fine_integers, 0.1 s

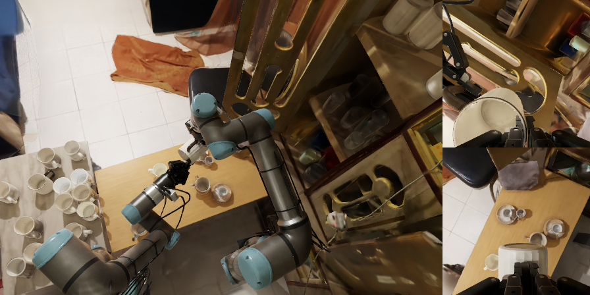R 446 -83 467, 7 -3 -100, -85 -53 -5, 13. L 401 -44 380, 53 -85 0, -45 -28 -85, 7. Camera -3 83 1512, 35 -21 -91, -25 -96 13
44647,-8260,46741,-27352,15140,-1227,1301,40065,-4371,37965,-11802,18857,-22149,668

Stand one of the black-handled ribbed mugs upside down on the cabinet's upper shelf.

44638,-8260,46696,-27354,15140,-1222,0,39979,-4337,38086,-11827,18793,-22243,2956
